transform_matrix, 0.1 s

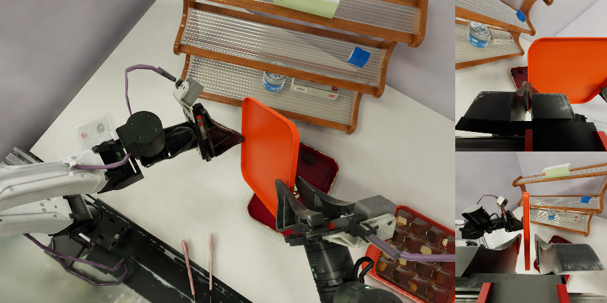R 273 -50 301, 70 72 -3, 69 -68 -25, 30. L 331 81 188, 81 -57 -12, -35 -63 69, 2. Camera 150 -1 762, 24 14 -96, 53 -85 1
right matrix: 0.195 0.691 0.696 0.273 -0.154 -0.679 0.717 -0.050 0.969 -0.247 -0.026 0.301; gripper: 0.030
left matrix: 0.473 -0.347 0.810 0.331 0.519 -0.633 -0.574 0.081 0.712 0.692 -0.120 0.188; gripper: 0.002

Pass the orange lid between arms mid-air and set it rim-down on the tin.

right matrix: 0.193 0.692 0.695 0.273 -0.155 -0.678 0.718 -0.050 0.969 -0.246 -0.024 0.301; gripper: 0.000
left matrix: 0.473 -0.347 0.810 0.331 0.518 -0.634 -0.574 0.081 0.712 0.691 -0.120 0.188; gripper: 0.000
